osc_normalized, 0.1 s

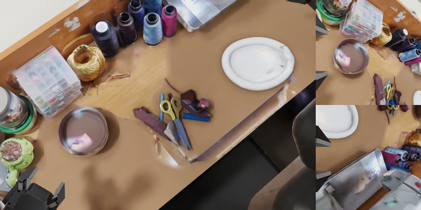R 332 -380 215, 51 44 -74, 81 -53 25, 40. L 332 371 210, 44 -53 -72, -90 -33 -30, 58. Camera 152 205 965, 21 -17 -96, -63 -78 0

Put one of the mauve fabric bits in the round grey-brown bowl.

[-0.015, 0.024, -0.015, -0.045, 0.008, 0.067, 0.26, -0.012, -0.087, -0.018, 0.045, -0.006, -0.082, -0.08]
